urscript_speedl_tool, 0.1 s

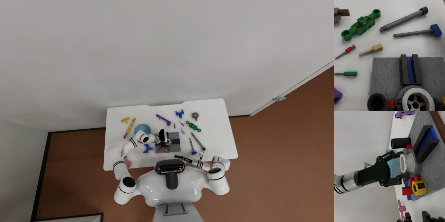R 67 1304 89, -94 14 32, 11 99 -10, 23. L -14 1318 217, 50 87 4, 8 0 -100, 57. Camera 1396, -1 93 36, 100 1 0

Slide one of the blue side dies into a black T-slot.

speedl(in_tool([0.057, -0.017, 0.002, -0.22, 0.12, -0.26]), a=5) # right
rq_move(153) # right
speedl(in_tool([-0.003, 0.002, -0.062, 0.00, 0.00, 0.00]), a=5) # left
rq_move(0) # left
